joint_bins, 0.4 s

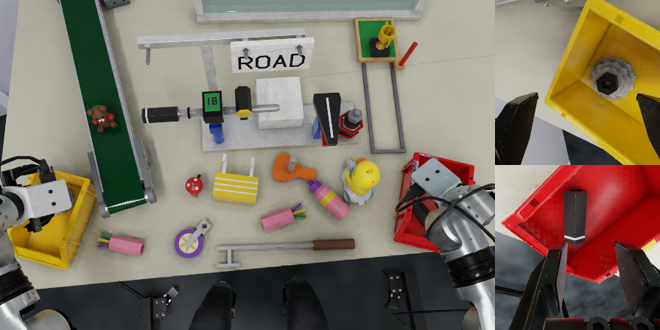R joints -54 -87 44 -2 18 71 65, 261 -338 96, 19 -13 -97, 58 -79 22, 38. L joints -43 75 -6 40 16 -21 -75, 307 376 104, 46 -6 -89, -88 -17 -44, 74. Camera 138 14 821, 28 0 -96, -2 -100 0

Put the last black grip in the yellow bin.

128 128 128 128 128 128 128 120 83 98 115 107 130 168 116 183
